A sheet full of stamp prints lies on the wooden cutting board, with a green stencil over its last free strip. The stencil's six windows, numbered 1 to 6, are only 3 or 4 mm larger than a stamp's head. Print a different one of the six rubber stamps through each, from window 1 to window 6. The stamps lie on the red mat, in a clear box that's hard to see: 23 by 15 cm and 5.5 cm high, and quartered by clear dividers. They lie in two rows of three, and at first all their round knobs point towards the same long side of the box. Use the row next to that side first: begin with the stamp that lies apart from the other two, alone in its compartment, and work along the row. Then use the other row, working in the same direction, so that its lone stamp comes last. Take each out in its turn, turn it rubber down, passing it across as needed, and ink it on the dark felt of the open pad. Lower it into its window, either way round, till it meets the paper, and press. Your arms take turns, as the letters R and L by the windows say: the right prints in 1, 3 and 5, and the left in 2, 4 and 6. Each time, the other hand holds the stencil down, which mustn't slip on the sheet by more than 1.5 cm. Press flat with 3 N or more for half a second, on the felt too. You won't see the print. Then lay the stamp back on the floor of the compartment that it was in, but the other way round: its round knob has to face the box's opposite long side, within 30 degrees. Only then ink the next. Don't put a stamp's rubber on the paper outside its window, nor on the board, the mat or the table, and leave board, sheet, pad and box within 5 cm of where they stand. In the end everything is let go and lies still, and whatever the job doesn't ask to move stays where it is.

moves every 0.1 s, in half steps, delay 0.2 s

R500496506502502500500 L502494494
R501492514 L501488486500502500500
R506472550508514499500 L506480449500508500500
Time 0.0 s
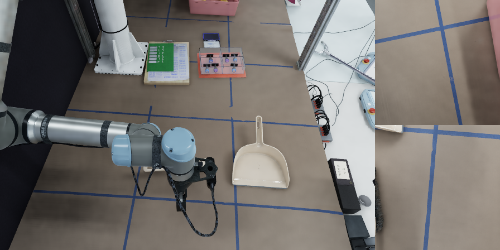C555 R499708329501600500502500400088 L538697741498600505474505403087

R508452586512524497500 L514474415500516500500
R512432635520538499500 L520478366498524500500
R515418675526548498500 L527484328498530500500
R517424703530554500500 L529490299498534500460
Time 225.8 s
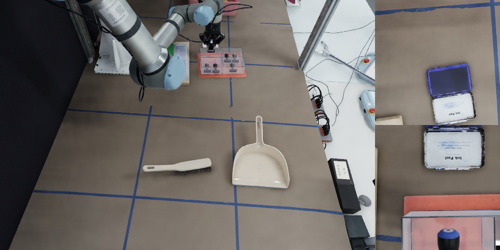C555 R537731537500600501600500502014 L532705583500600499599500486038

hold
hold
hold
hold
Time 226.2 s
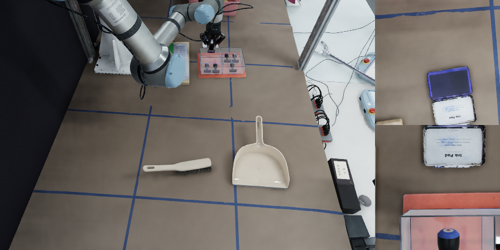C555 R537732537499600500600501502014 L533705583499600500599501486038

hold
R502502500
R502506500502502498490
R502526500
R500548498
R500574498
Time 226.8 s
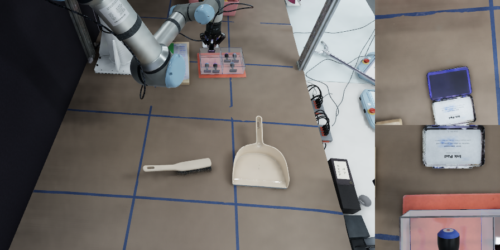C555 R537732538500600500600500502014 L533705583500600500599500486038

R496596498
R496596498
R494592498
R494570498
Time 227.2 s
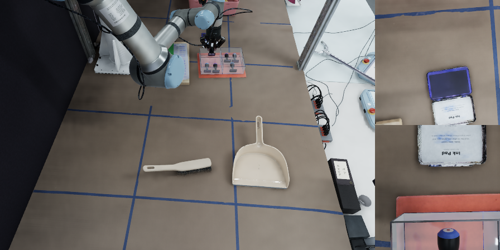C555 R538740537501600501600499501014 L533705583500600500599500486038

R494550498
R494532498500500502514
R496520498500500502513
R496512500500500502513
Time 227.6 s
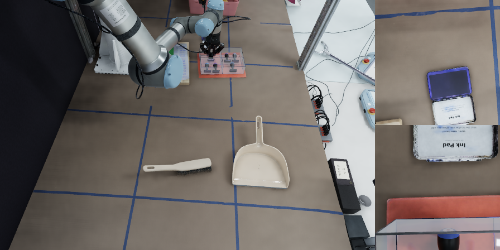C555 R537747537501600501600499501014 L533705583500600500599500486038

R494508500498500500513
R496506500498500500511
R496504500
R496502500
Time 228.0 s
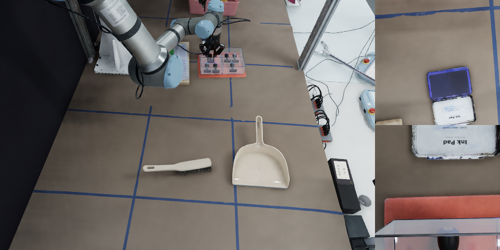C555 R537749537500600501600500501027 L533705583500600500599500486038

hold
hold
hold
hold
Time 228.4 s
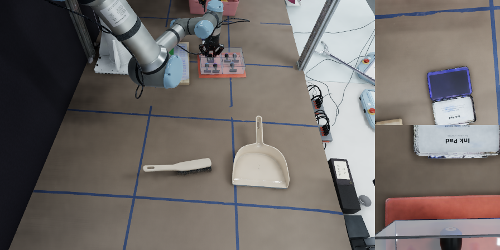C555 R537749537500600500600500501027 L533705583500600500599500486038

hold
R502490502
R502482502
R502448500
R502414500
R503378490
R505354480
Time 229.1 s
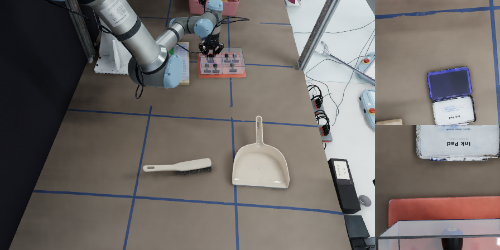C555 R536746538500600500600500501027 L533705583500600500599500486038

R503346458
R503346438
R502376442500502500533
R503406454500502500533
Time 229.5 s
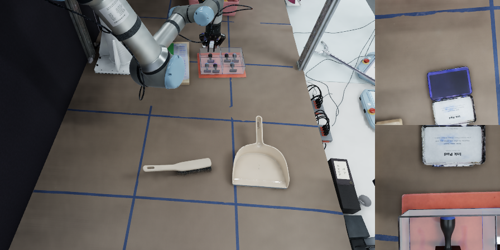C555 R537728535500600500600500501027 L533705583500600500599500486038

R502442470500502500533
R503468482500500500533
R503484488500500500523
R503494492500500500507
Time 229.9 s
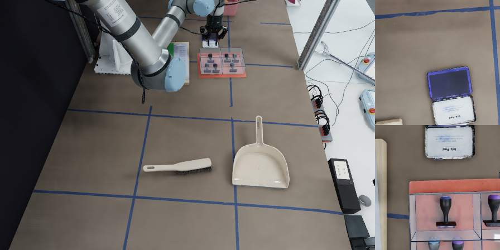C555 R537717531500600500600500501053 L533705583500600500599500486038

R504498494
R504500494
R502500494
R502500496
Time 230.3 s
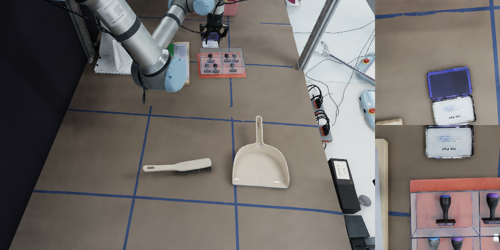C555 R537716530500600500600500501060 L533705583500600500599500486038

hold
hold
hold
hold
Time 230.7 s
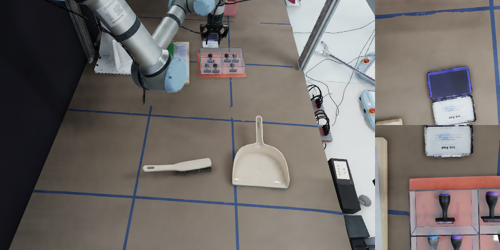C555 R537716530500600500600500501060 L533705583500600500599500486038

hold
hold
hold
hold
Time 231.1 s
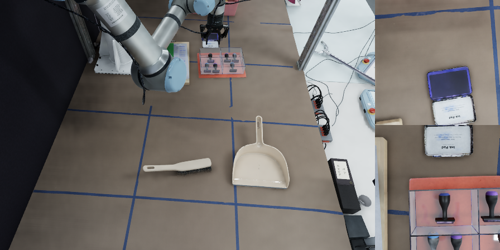C555 R537716530500600500600500501060 L533705583500600500599500486038

hold
hold
hold
hold
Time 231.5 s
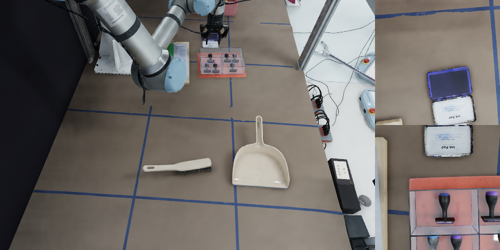C555 R537716530500600500600500501060 L533705583500600500599500486038

hold
hold
hold
hold
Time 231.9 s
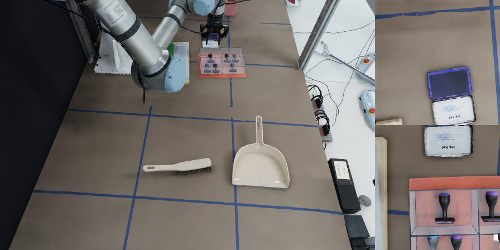C555 R537716530500600500600500501060 L533705583500600500599500486038

done
